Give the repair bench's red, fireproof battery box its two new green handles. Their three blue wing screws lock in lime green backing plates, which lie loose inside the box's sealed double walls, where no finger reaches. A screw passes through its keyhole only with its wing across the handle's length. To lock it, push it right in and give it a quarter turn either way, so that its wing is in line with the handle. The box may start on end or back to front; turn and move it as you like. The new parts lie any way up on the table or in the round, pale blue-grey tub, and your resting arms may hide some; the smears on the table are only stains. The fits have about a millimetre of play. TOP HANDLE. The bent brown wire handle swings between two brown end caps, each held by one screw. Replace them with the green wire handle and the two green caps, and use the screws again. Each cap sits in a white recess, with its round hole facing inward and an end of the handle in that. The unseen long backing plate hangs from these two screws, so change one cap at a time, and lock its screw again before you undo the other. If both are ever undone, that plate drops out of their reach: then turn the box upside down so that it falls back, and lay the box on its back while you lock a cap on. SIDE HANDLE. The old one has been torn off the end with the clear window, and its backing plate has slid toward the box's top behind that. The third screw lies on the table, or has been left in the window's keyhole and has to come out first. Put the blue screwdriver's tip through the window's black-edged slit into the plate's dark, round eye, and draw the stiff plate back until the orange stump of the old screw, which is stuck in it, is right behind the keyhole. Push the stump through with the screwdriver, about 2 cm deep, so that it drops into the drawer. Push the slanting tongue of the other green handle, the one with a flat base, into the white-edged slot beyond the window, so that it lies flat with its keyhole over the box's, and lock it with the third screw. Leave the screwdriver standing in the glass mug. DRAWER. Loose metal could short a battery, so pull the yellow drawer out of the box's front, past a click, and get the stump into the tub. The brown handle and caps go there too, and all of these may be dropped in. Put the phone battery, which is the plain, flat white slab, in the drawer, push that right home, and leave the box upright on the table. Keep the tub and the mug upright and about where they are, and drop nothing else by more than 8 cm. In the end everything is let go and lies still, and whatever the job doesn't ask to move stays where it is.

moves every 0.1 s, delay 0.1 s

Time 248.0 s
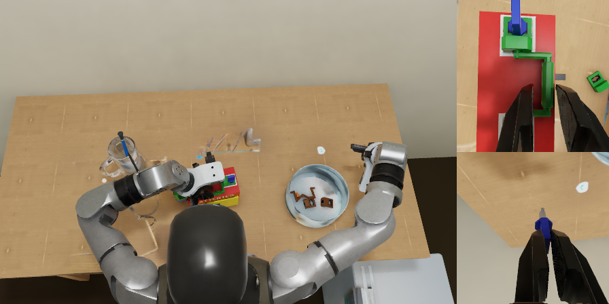C567 R594723342508591540402500520006e570668289 L494731316550586506522494403019e437688295

hold
hold
L500492499
L500483499
L501480494501512500500
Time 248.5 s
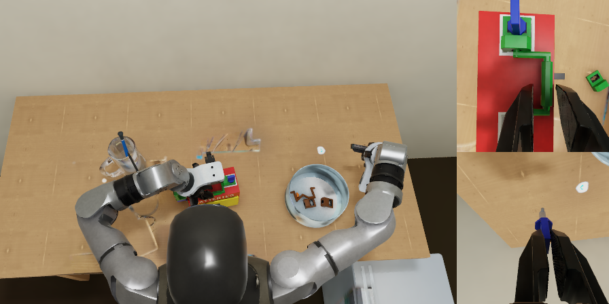C567 R594723342508591540402500520006e570668289 L494729316550586506521494403019e437686296

L502483489502523500500
L502491486505535501500
L503496483505540501500
L502498483505543501529
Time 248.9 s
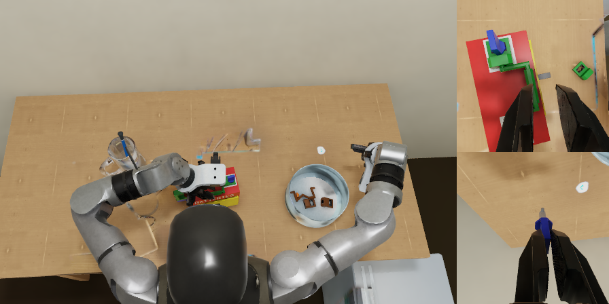C567 R594723342508591540402500520006e570668289 L495723312550586490486497401019e437680297

L502499483505544501529
L501499485505544501517
L501500484506544501500
L500500486506543501500
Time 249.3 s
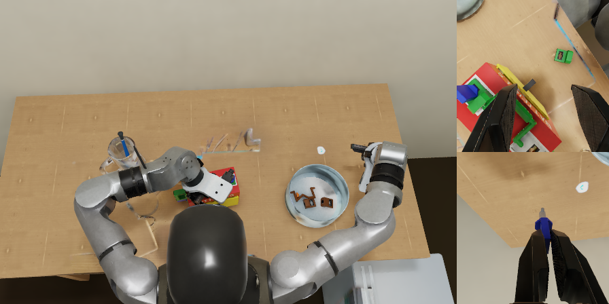C567 R594723342508591540402500520006e570668289 L496722306539587470437501423047e441678299

L501500486506543501500
L501501487506542501500
L501503486506542500500
L500509487505543500500
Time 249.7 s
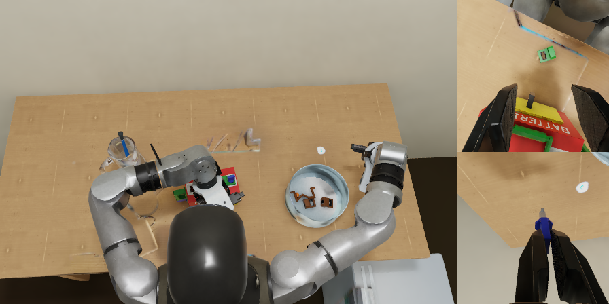C567 R594723342508591540402500520006e570668289 L498723301519589459406505466047e448679302

L500513487505543501500
L500521487505543501500e530504505
L499528487505542501500e531506503
L499536488505542501500
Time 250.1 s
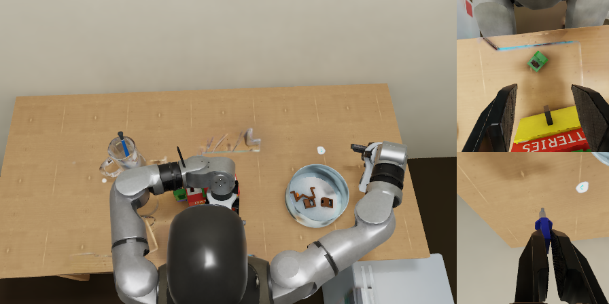C567 R594723342508591540402500520006e570668289 L500729296496592460402505520047e459683304

L500542488505541500500
L499540491504535500500
L499536493504531501500
L498526496504522501500e522503495
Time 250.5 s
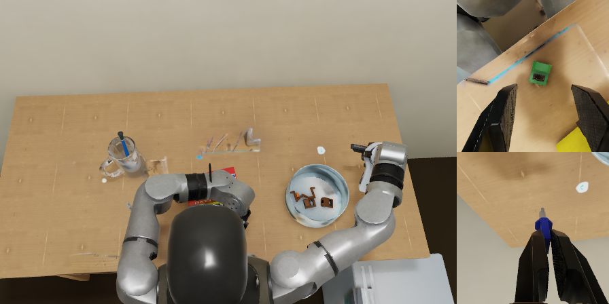C567 R594723342508591540402500520006e570668289 L502742291480593469421503561047e469688303

L498518498503515501500e517496497
L496510500502507502500
L498506499
L499502500
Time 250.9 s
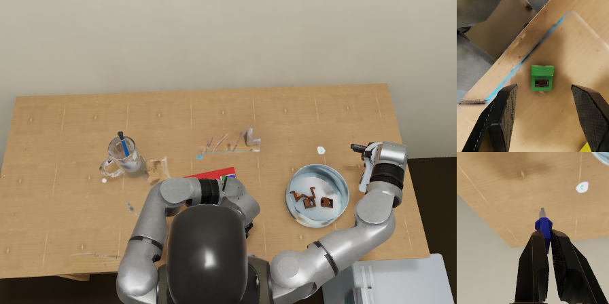C567 R594723342508591540402500520006e570668289 L502747290476594475430501571047e474689302

hold
hold
hold
hold
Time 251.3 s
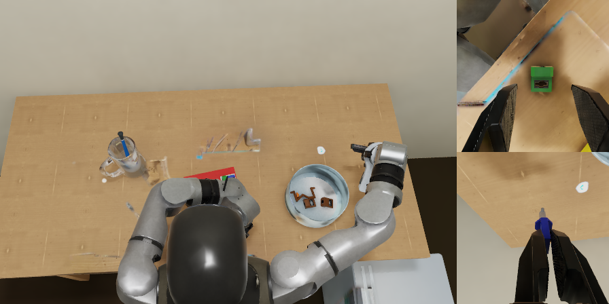C567 R594723342508591540402500520006e570668289 L502747290476594475430501571047e474689302

L499508499500500499493
L498515498500500499493
L497520498
L497520500
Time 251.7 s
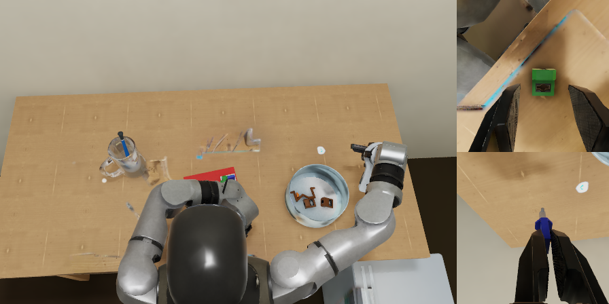C567 R594723342508591540402500520006e570668289 L501751290476594474430502571041e474691302

L497516500e504504497
L498513500e503502498
L497510500
L498509499
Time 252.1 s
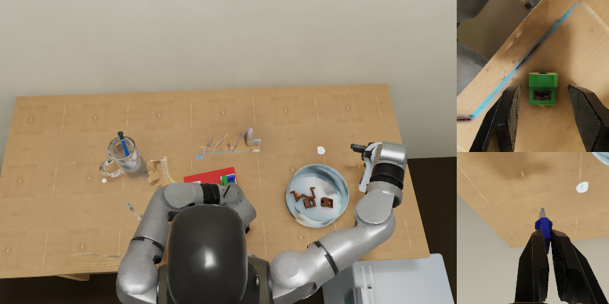C567 R594723342508591540402500520006e570668289 L501756290476594475430501571041e475693301

L499505499
L499503499
L499501499
L499501499
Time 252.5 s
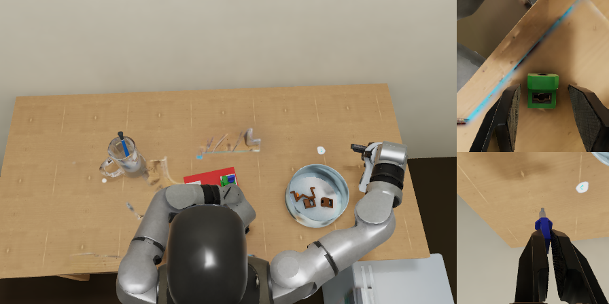C567 R594723342508591540402500520006e570668289 L500757290476594475430501571041e475694300

L499501498500500500460
L499501498500500500460
L500501498500500500474
L500501499500500500476
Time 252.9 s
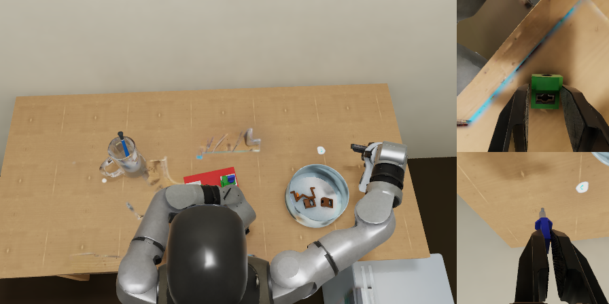C567 R594723342508591540402500520006e570668289 L500757289477594475430501571025e475693301

L499501500500499500476
L499501500500499500476
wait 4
L500492500
L500483500
L498465504500487500490
L497454507501475500490
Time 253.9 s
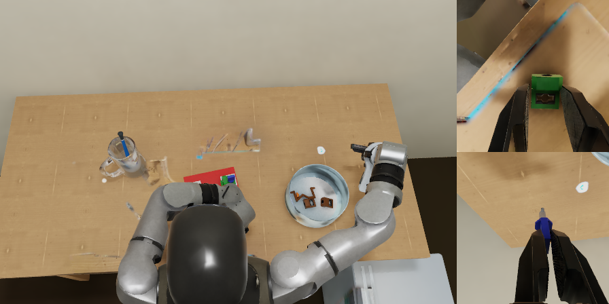C567 R594723342508591540402500520006e570668289 L499752291477594476427499568025e471689302

L495447510501465500490
L497444509501461500490e468453507
L497449511501459500490e470453501
L496456511501459500490
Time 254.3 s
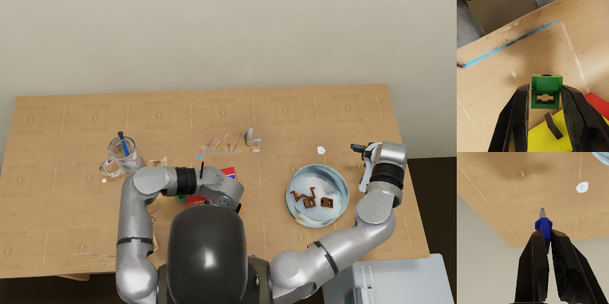C567 R594723342508591540402500520006e570668289 L495733298488596473404495528025e460676305

L495469511500458500490
L495475514502458500490
L496483516503458500490
L495488518504457501490
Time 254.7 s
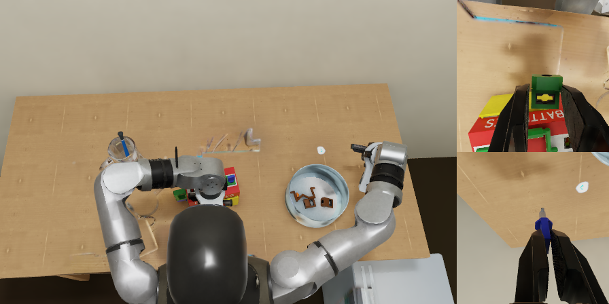C567 R594723342508591540402500520006e570668289 L491725302500596472403494477025e450667303

L494493519504457501490
L493496521504457501490
L492497521504457501490
L492497522505456502490
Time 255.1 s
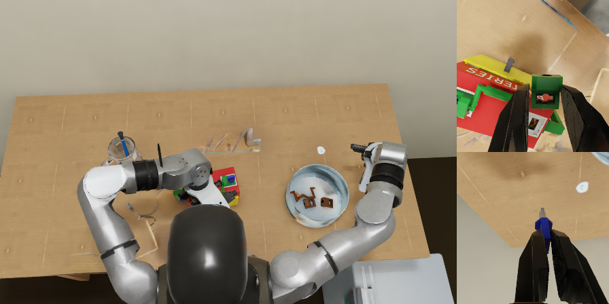C567 R594723342508591540402500520006e570668289 L488724308511597479427494432025e445664300

L491497522505456502490
L491497522505456501490e493505498
L491496523505457501490e495508500
L492495524505457501490
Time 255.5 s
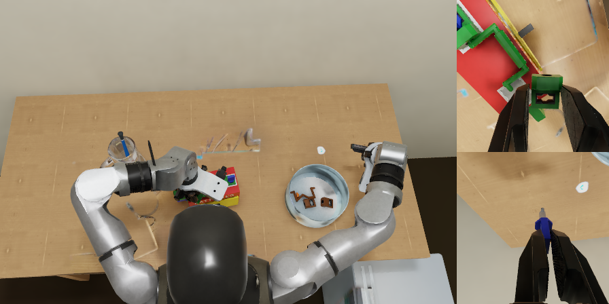C567 R594723342508591540402500520006e570668289 L484724313516598491472495404025e443664299

L492494524506459501490
L492495522505461501490
L495501515503474501490
L498505509502485500490
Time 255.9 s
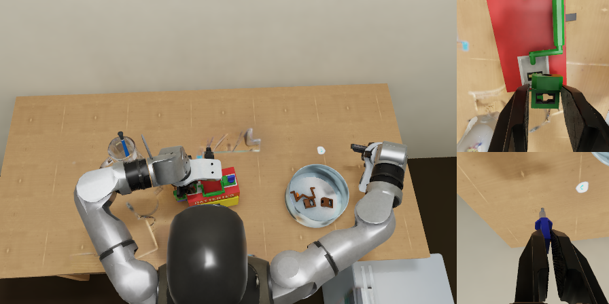C567 R594723342508591540402500520006e570668289 L481725319514599502516499401025e443668300

L500505507503494499490
L501503505503497499490
L503500505
L503498504e500495500
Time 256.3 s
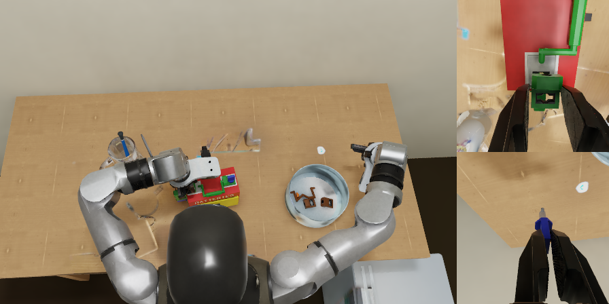C567 R594723342508591540402500520006e570668289 L480728319513599503521501402025e443671300

L502496504e500493499
L502496504
L501496504
L501496504
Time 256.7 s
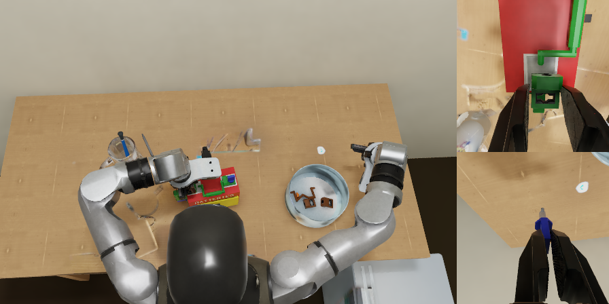C567 R594723342508591540402500520006e570668289 L481728319513599503521500402025e443670301

L501496504
L501497503
L501498502
hold
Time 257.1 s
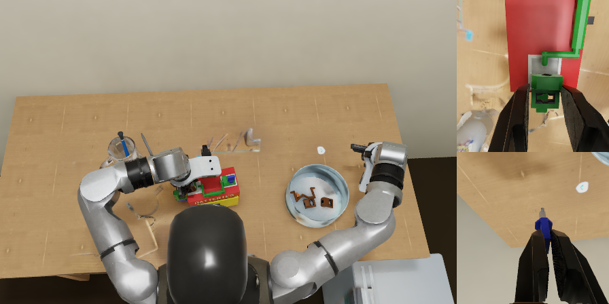C567 R594723342508591540402500520006e570668289 L481727320514599505521502402025e443670300

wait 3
L500502500
L500505500500500499490
L500507500
L500508499500499498490
L500508500
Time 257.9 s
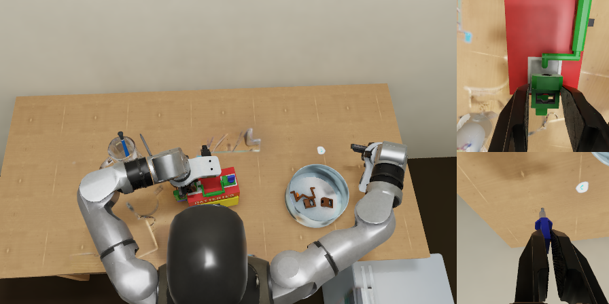C567 R594723342508591540402500520006e570668289 L481729320515599505522501402025e443671300

L500508500e499500500
L501505499e500498500
L500504497
L501503498
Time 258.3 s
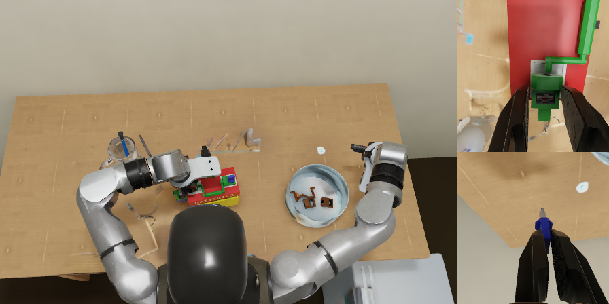C567 R594723342508591540402500520006e570668289 L481730321516598506522502403025e443671300

L504503499499500499490
L505502500
L506502500
L504502500501500495490
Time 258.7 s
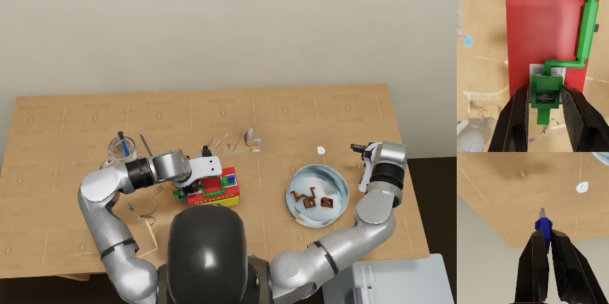C567 R594723342508591540402500520006e570668289 L483731321517598505522502403025e442672300

L502502500502500491490
L501502499502501490490
L502501500503501492490
L503501500503501493490
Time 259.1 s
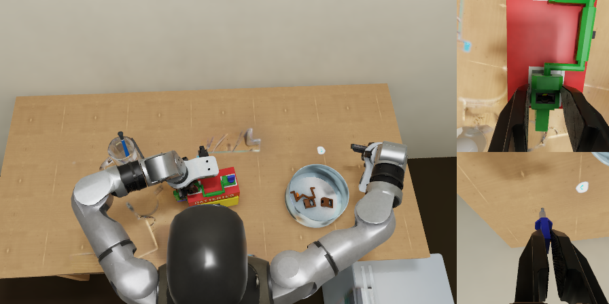C567 R594723342508591540402500520006e570668289 L483731321527596507524500403025e439673298

L503501500502501493490
L502502500501502496490
hold
hold
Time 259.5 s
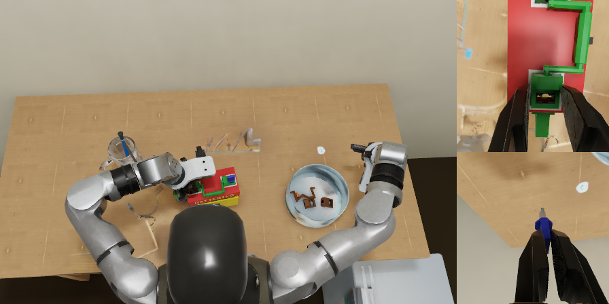C567 R594723342508591540402500520006e570668289 L483731321533594508524500403025e436674297

hold
hold
hold
hold
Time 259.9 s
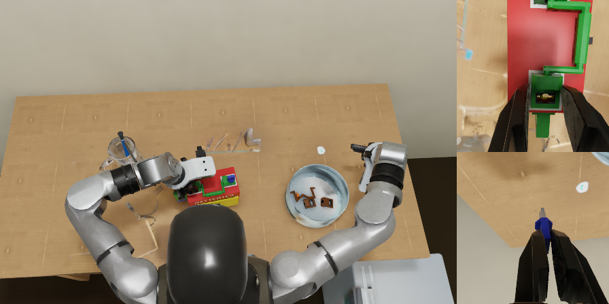C567 R594723342508591540402500520006e570668288 L483731321533594508523501403025e436674297

hold
R491497499 L500501499500500500514
R483493498499498500495 L500501499500500500512
R461486496498495501495 L500500499500500500509
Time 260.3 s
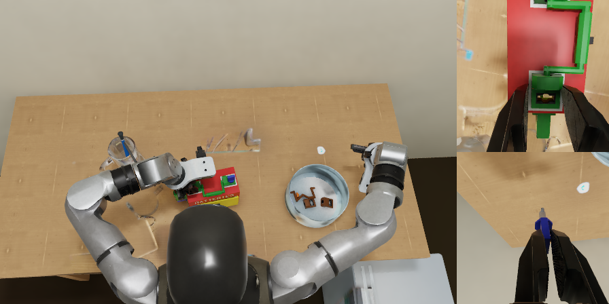C567 R593722341509591540402501520006e571667287 L483732321533594509523502403035e436674297

R446480495497493501495
R430476492496492502495
R423474491495490502495
R418478489495490503495 L500491500
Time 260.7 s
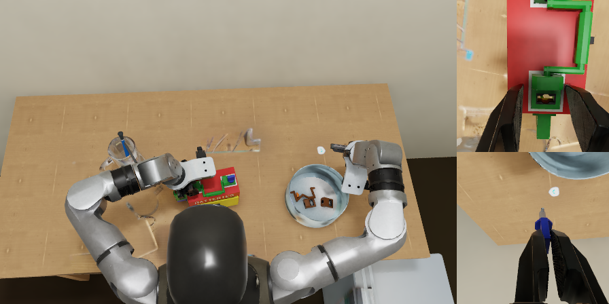C567 R574714338508593537401504512006e572663283 L483732321533594509523501403036e436673296

R417482487495490503495 L500482500
R416490486494491502495 L491479497
R417496485493491502495 L482481493499502500500
R419499485493492502495e483507531 L466483487499505500500
